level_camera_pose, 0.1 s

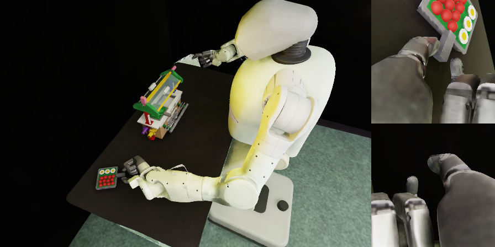R 53 680 1144, -98 5 -22, 11 -75 -65, 26, tips -32 -79 199, -28 -110 198, -15 -76 100, 4 -80 92, 22 -87 79. L -282 827 401, -90 42 -9, -13 -7 99, 28, tips -34 86 194, -32 121 193, -12 79 98, 5 80 91, 24 86 80. Camera 863, 0 76 65, 100 0 0
R513670536402505478511425435026t500500500i500500500m500500500r500500500l500500500 L430707350410542491487493599028t500500500i500500500m500500500r500500500l500500500

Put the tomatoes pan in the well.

R513670536403505478511425434028i500501500 L429707350410542491487493599030
